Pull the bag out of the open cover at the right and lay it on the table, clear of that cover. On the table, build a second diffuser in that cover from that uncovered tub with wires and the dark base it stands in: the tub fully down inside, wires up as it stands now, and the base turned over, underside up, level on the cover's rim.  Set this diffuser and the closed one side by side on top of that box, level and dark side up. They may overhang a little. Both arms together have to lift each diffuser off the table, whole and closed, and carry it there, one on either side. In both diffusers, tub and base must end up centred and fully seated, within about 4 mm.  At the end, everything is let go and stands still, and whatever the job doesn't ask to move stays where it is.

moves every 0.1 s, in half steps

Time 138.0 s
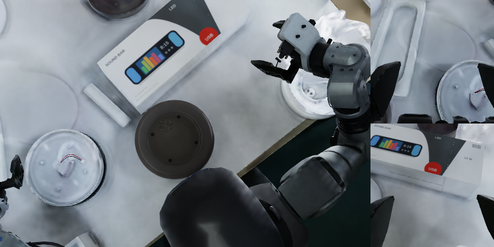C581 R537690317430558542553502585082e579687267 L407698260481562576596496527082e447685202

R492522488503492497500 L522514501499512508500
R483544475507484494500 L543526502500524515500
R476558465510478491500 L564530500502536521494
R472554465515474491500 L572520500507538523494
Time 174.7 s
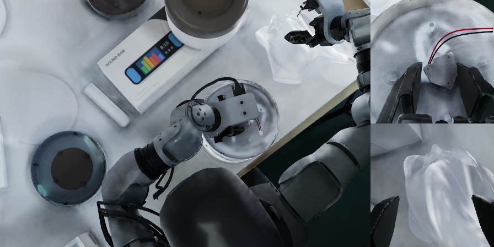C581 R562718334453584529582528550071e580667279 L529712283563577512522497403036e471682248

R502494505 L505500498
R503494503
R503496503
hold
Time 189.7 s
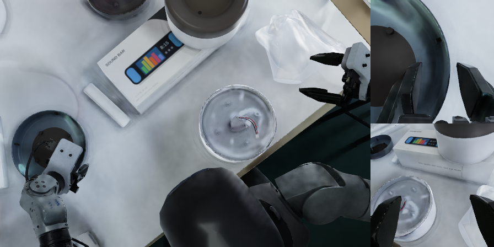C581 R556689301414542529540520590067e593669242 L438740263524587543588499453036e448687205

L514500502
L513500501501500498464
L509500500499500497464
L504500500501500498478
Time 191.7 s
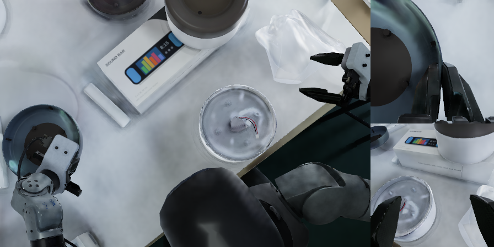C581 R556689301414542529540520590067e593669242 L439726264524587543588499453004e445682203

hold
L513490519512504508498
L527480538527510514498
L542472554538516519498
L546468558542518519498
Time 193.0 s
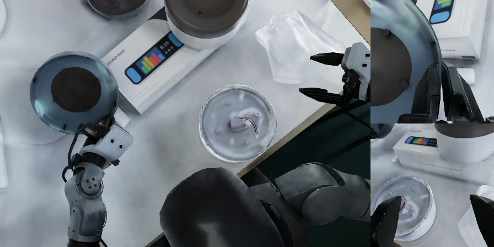C581 R556689301414542529540520590067e594668242 L461712286517550585569555453004e452692201

L562470532543514521498
L564472529544514520498
R472494499505490504500 L558476522540514518498
R443486496511480509500 L551478518537512516498
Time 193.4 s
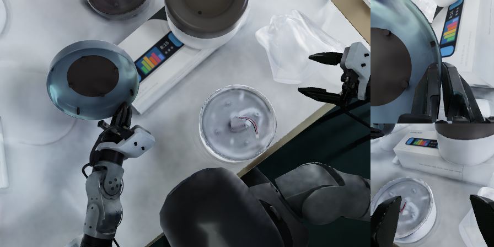C581 R554689301413541528537519591067e594668242 L469706292519530594559573465004e455695202

R425482495514476513500 L542486514529510513498
R420480493514474513500 L542488510529508513498
R418480492514472513500 L541490507530508511498
R421482491512474512500 L541490507530508511498
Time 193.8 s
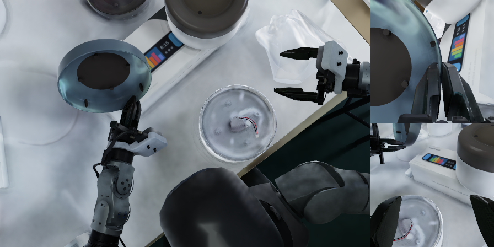C581 R541685301407531517521513597067e593672248 L474704294520515597552582477004e457698203

R422482489512474512500 L539490506530510511498
R419482490512474512500 L538490504529510513498
R423482490512474512500 L536490503529508513498
R423484490512474512500 L537490501530508511498
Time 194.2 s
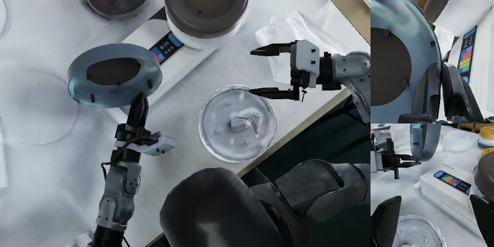C581 R527682300403523505506506600067e591675255 L478702295522500597545589490004e458699204

R423484490512474512500 L535492500530508511498
R426486489512474512500 L531494499528510510498
R451494491508484506500 L527498499519508506498
R462498496507488503500 L523500497515506505498
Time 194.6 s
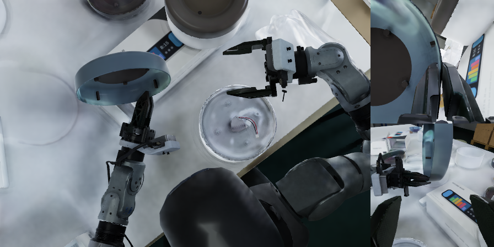C581 R516679299402516494493500600067e587677263 L481701296525487596539592502004e459700206

R464496497507488503500 L521498496514506504498
R462492496508486506500 L521498496515506505498
R469496497505490502500 L521498496514506504498
R475498498505492502500 L521500498510506502498
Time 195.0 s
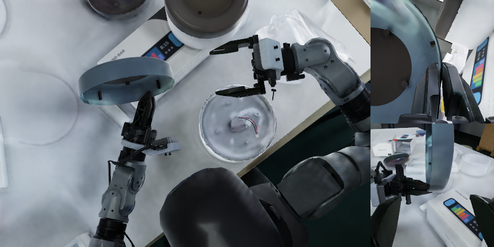C581 R511678298402514488487497599067e585678268 L482700296527481594536593508004e459700207

R479498497506492501500 L519500497508504501498
R481496498505494502500 L519500497506504501498
R483496499506494501500 L517500497506504501498
R481494498505494502500 L517500497506504501498
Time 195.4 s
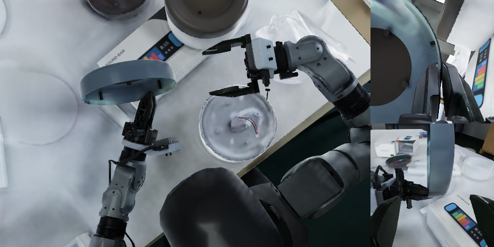C581 R508677298402513485484495599067e583679270 L482700296528478594534593512004e460700208

R483496499505494502500 L517498497508506501498
R487496499504496500500 L517498497504504500498
R494498499 L517500497
R496498498 L517500497
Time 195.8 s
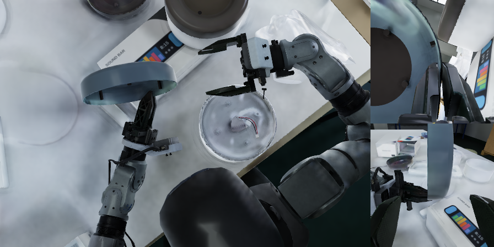C581 R506677298402512483483494598067e582679271 L482700296528476593533593514004e460700209

R496496498 L517500497
R496496498 L512502497
R496496498 L507502499
R496498498
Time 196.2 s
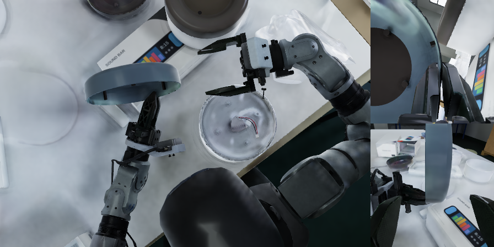C581 R506677298402512483482493598067e582679271 L484700295530476592534593513004e460701209

hold
hold
hold
hold
R480502500497500501500
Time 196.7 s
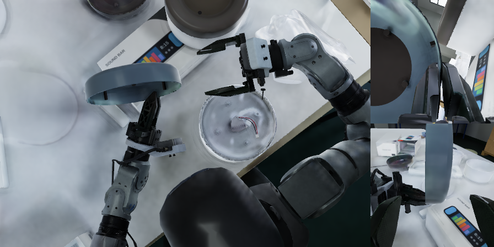C581 R506677298402513483482493598067e581679272 L484700295530476592534593513004e460701209

R460504502495500502500
R450508500493500501500
R451512496492502499500
R458514496495502498500
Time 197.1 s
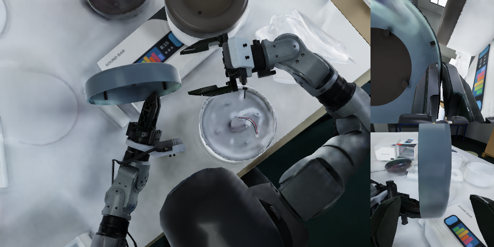C581 R497677298402511483482495598067e577680276 L484700295530476592534593513004e460701209

R459512493
R474510495498500499460
R489508495498500499460
R497504497498500499466
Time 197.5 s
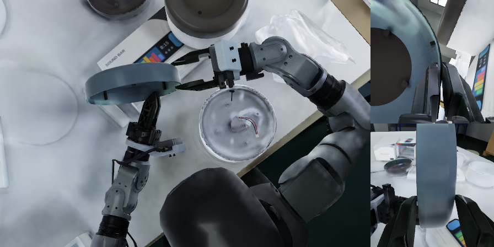C581 R493678297402512483482496598036e575681278 L484700295529476592534593513004e460701209

R498500499500500500485
R500500500500500500485
R500500500500500500485
L500500500500500500528
L500498500500502500528
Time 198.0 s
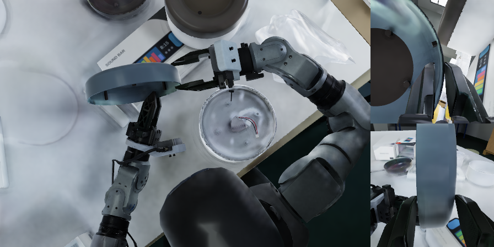C581 R493679297402512483482496598036e575681278 L484700295529476592535593514018e460701209

L500500500500502500520
R498496499
hold
hold
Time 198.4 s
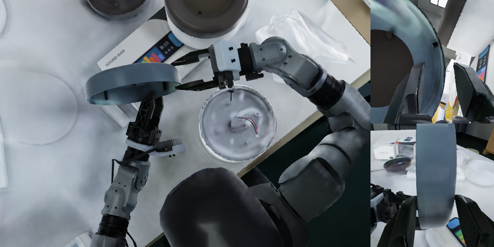C581 R493679297402512483482496598036e575681278 L485700295530476592534593513030e460701208

hold
R495496520506502501490 L494504484
R493494541511504500490 L488508468
R496504538523512497490 L486510457
R501518522533516495490 L487504455
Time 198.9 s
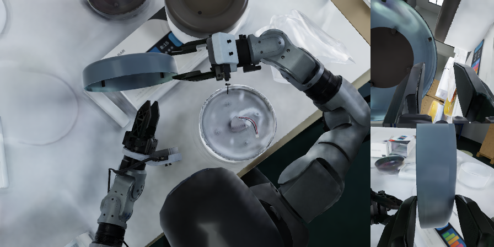C581 R492678302402514488486487598036e573681279 L482702290530477593534593512030e459700204

R505522504541518496490 L500506461491506490500
R504516500547518499490 L512510468482512481500
R509514495546516501490 L521512472473516473508
R511512494548516502490 L520514474470516469508
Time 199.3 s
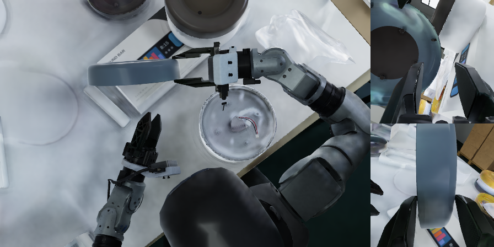C581 R494682301401516501495464593036e577683274 L484705284534484593542591500034e457698199

R516514489549516502490 L521514472468516468508
R519516487549514502490 L524516471468518468500
R523516482549514502490 L524516471467518470506
R529516478549512502490 L526518472467518470500
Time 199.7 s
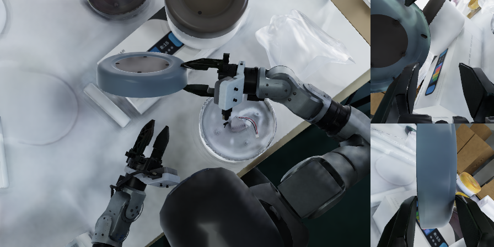C581 R498686299402514514504441581036e581685266 L487708280541495591555581479042e456695196

R536518472549512502490 L524516471467518470506
R542520469550512500490 L525518469468518468500
R550522461551512499490 L525518469468518468506
R555522455550510496490 L525518469468518468500
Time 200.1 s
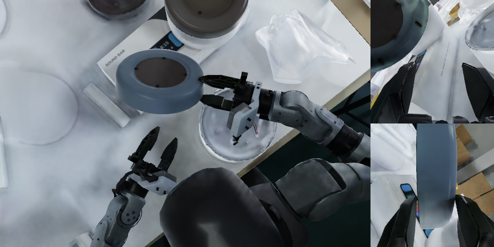C581 R506691294404509526509421561036e586685252 L490711275550504586564565460049e455693194

R560522450546510494490 L522518470467516470506
R561522451543510493490e507482405 L522516470469516471500
R548520462531508494490 L519510478477512479500
R549520463528506491490 L519510478479510479505
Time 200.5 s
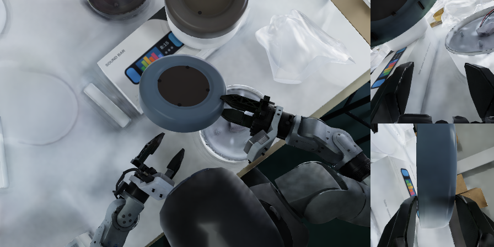C581 R516694287406505534510409540036e588682237 L493713271558510581568549445054e454692193

R556524459527508488490 L517512477477512479500
R557524462523510488490 L514514478476510480500
R559522461523510488490 L514514478477512479500
R563524458524512486490 L516514479477512479500
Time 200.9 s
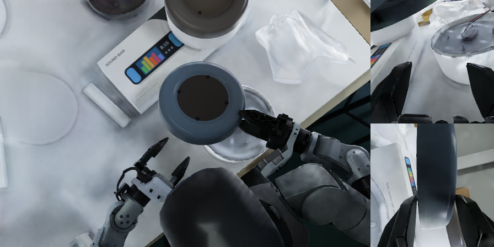C581 R526697281409505541506403525036e586678227 L496715268565513575569534436058e453691193

R562526460522514486490 L515514481479510479500
R563526458522514486490 L514514478476510480507
R566526460521514483490 L512516477476512480507
R566526460518514484490 L512516477476512480505
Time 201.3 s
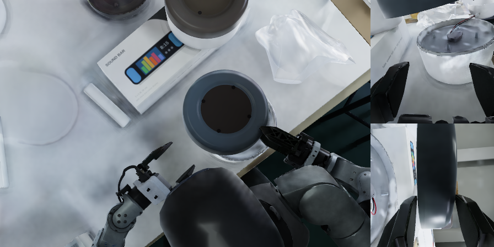C581 R535701276413505549501401511036e582675217 L498716265570514570567520429064e453691193

R549534469513510486490 L513514480478510481505
R532540477506506492490 L513514480478510481500
R523542484502506495490 L513514482479510484500
R516534488500504496490 L509512484482508486500
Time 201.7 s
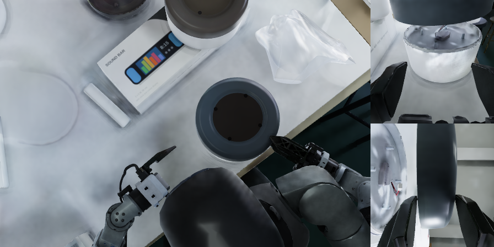C581 R542707272415506552496400504036e579676215 L500718262576515563564504423068e453691193

R511530490 L507508490489504491500
R506524492 L505506494494500495500
R504522491 L502504495
R504520491 L502502495
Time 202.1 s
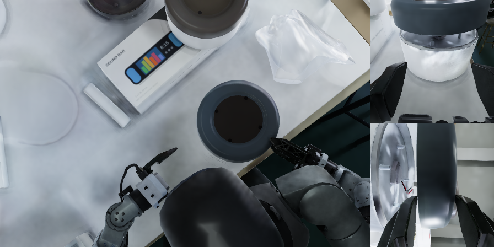C581 R542710272415506552495400503036e579678215 L501719261577515562563501422068e453691193

R503520493 L504502495
R503520493 L504502495
R503518493e511490505 L502502496
R504512491e510486502
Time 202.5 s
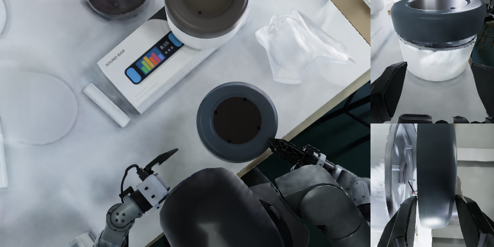C581 R542713272415507552494400503036e579679216 L501719261577515562563500422068e453691193

R506504492
R505500494497506503490
R505500494497506503490
R505502494
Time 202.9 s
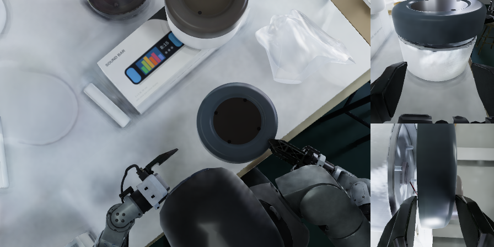C581 R542713272415507553495400504036e580678217 L501719261577515562563499422068e453691193

R505500494
R502500496
hold
hold
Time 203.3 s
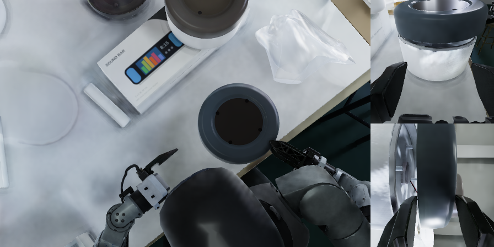C581 R542713271416506554495400505036e580678216 L501719261577515562563499422068e453691193

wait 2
R502504505
R505506509
R508508512
R507512510
R506514507
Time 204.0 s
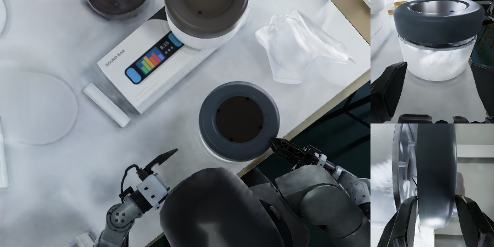C581 R543715273416506554496400505036e580678218 L501719261577515562563499422068e453691193

R503514503e511502516
R500512500e512498512
R500506500
hold
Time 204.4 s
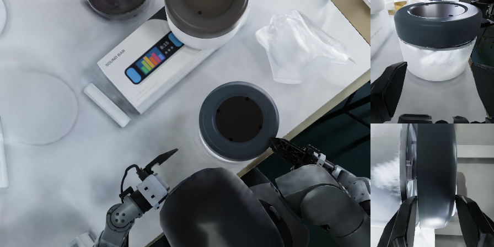C581 R543716273416506554495400505036e581679219 L501719261577515562563499422068e453691193

hold
hold
hold
R500498500500498500514
R500496500
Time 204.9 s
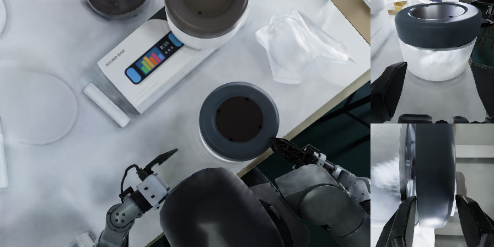C581 R543716273416506553496400504043e581678219 L501719261577515562563499422068e453691193

R500496500500500500506
hold
R503500499
R505500498
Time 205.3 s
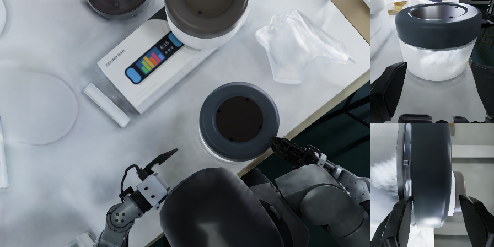C581 R543716273416506554496400504045e582678219 L501719261577515562563499422068e453691193

R510500493e511488505
R513500490e513486506
R516502489
R516502489
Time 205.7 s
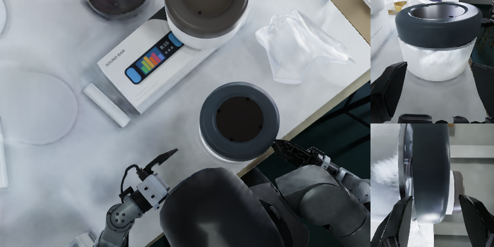C581 R545715271416505554496400504045e583676220 L501719261577515562563499422068e453691193

R527504479
R538504469
R534518482482500501500 L504508506502500514500
R527528503467502505500 L507516510507500529500
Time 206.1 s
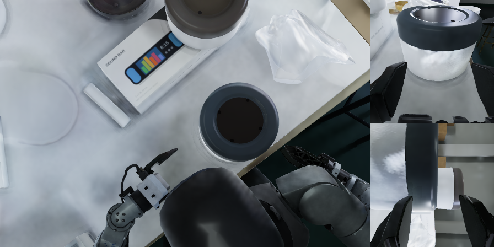C581 R551716269416507554497400508045e585674221 L501720261576517563564501423068e453691193

R519532515455504508508e526496540 L510524513509502543500
R520530518452506509508e523496541 L509526510510502546500
R517528516450508508511 L508526512510502546500
R513524515452510509507 L508526512510502546500
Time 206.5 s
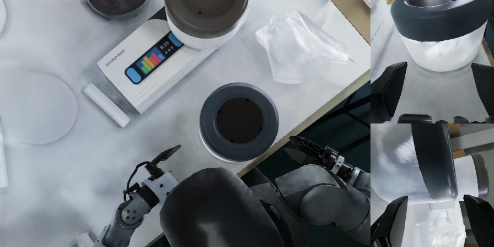C581 R554721272417517553502406534056e588674227 L502724263570532563560521423068e452690195

R511518509450508508510 L509526515510502546500
R509516509453506507507 L509526515510500546500
R507512508452506509508 L505518509508500532500
R506512507452506509505 L502508505505500518500
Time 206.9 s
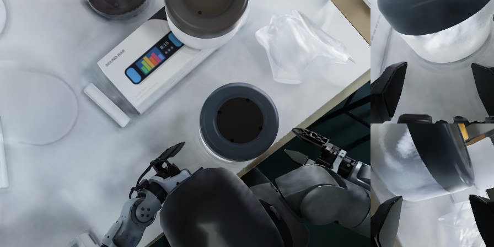C581 R556723273418528550508419559066e591672232 L503728265562544565553537424068e452692197

R506510507450506508500 L499502502502500505500
R505510509453506507500
R505512509455506508500 L501498503
R505514509457506509500 L501496503
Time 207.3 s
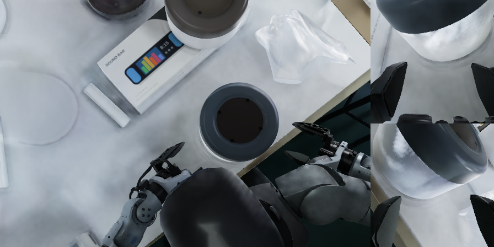C581 R556725275418538543512439578068e593670238 L503728265561545565553537424068e452692197

R505512504466506507500
R505512502469506506500
R505512502467504505500
R506512507468502503500
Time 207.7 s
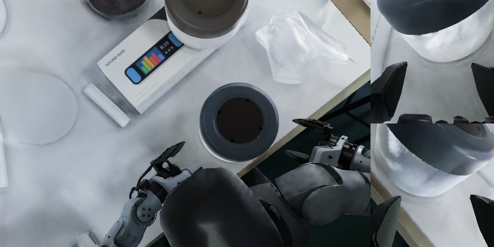C581 R557726276417542537516455588068e593669245 L503728265561545565553538424068e452692197

R505508502479502502500
R503506497491502500500
R502504495
R500504496
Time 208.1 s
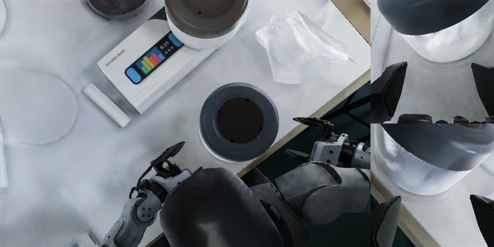C581 R557727277418543536518460590068e594669247 L503728265561545565553538424068e452692197

R502504496
R502502496
R500502496
R499502497
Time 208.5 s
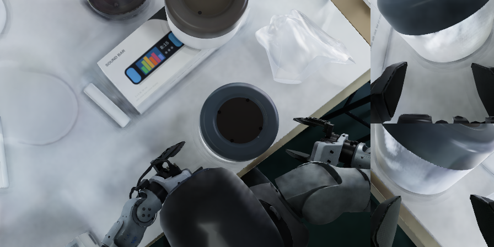C581 R557727277418544536518460590068e593669247 L503728265561545565553538424068e453692197

hold
R486514507 L512512512
R470524513 L525524522
R462530516 L530534526
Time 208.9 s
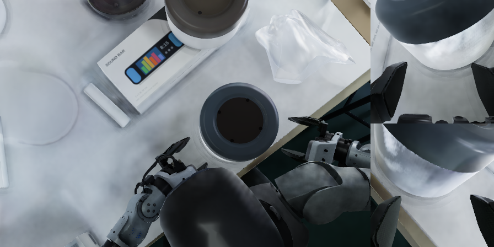C581 R554730278417544534516460590068e593670248 L507729268562543565553538424068e454695200

R462528516 L525540522
R466518511 L523528517
R468508508 L523520512
R474502504 L519512506
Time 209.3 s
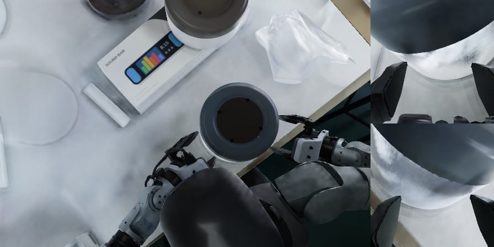C581 R549733279417545535517460590068e592673249 L511732272561544565553538424068e458699204

R478500501 L518508504
R479498497 L520506500
R474494495 L524502500
R476492494498496505500 L523498497
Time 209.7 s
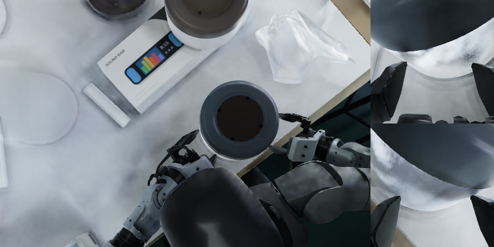C581 R548734281420546539519459589069e593672248 L512734273558547567554539425069e459700205

R477490492499494508500 L521494496502506496500
R479490488499492508500 L520492494502506495500
R480490491499494508500 L520492494502506495500
R480490491499494508500 L520492494501506494500
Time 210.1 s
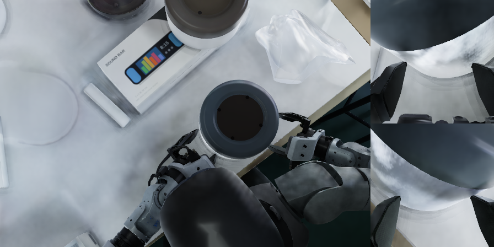C581 R548734281420547539520459589069e593672248 L512734273558547567554540426069e459700205

R479490488499492508500 L520492494501506494500
R478476490499494508500 L520480494501506494500
R478464490499494508500 L522468495501506494500
R478452490499494508500 L520454494501506494500
R480448500502496510500 L521444496503508493500
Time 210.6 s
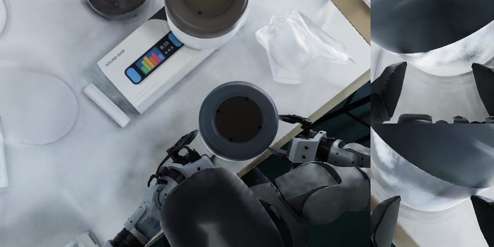C581 R548730279420548537518461590069e594668248 L511732273556549566553540425069e459699205

R485444504502496510500 L519436497505508489500
R489444506502496510500 L515436496505508489500
R489458506502498510500 L515452496504506491500
R484470506504498511500 L513468499505504494500
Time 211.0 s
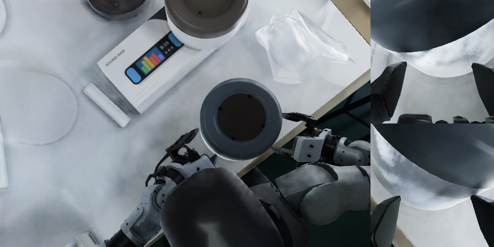C581 R548725279420548535517461591069e594662250 L511726272558548566553539425069e457698205

R486482507505500509500 L515480500503504493500
R487484505503498508500 L516482498503506493500
R488486503503498508500 L516482498503506493500
R488486501501498507500 L516484498503506493500
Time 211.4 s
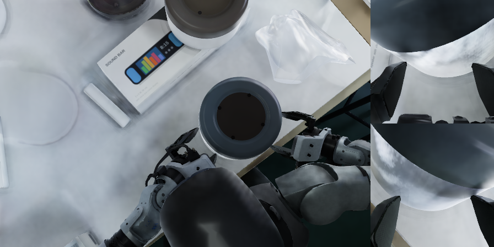C581 R548724279419547536517461590069e594662250 L511725273558548566553540425069e457698205

R488488501501498507500 L517486497502506495500
R489490500 L515488496502506495500
R490492498 L515488496502506495500
R490492498 L515490496502506495500
R490492498 L515490496502506495500
R490492498 L515490496502504495500
R490492498 L513490495502504495500
R490492498 L515490496502504495500
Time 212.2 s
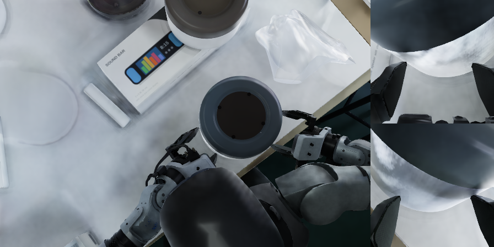C581 R548723280419546537519460590069e594662250 L511725273558547567554540425069e457698205

R490492498 L514490498502506496500
R490494498 L514490498502506495500
R490494498 L514490498502506495500
R490494498 L513492495502506495500
